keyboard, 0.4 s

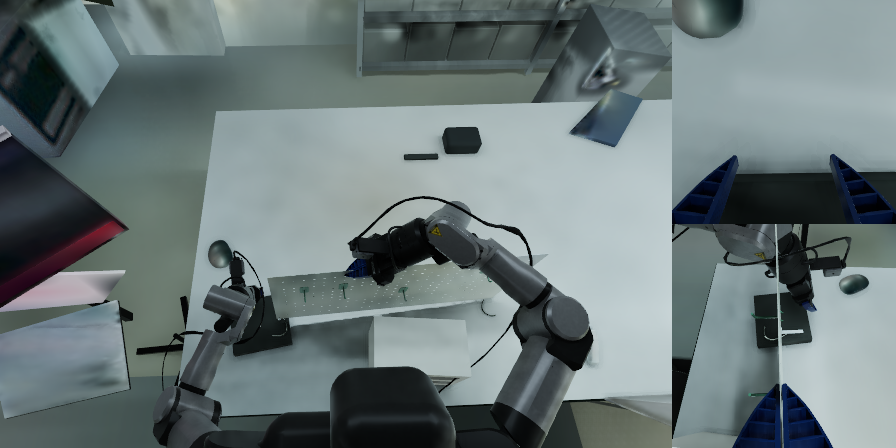R 40 915 354, -70 71 -9, -11 1 99, 1. L -291 1246 415, -9 90 43, 98 0 20, 70. Camera 1303, 0 88 47, 100 -1 0

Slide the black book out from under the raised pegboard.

R> s1 x1 L> d2 f13 x1
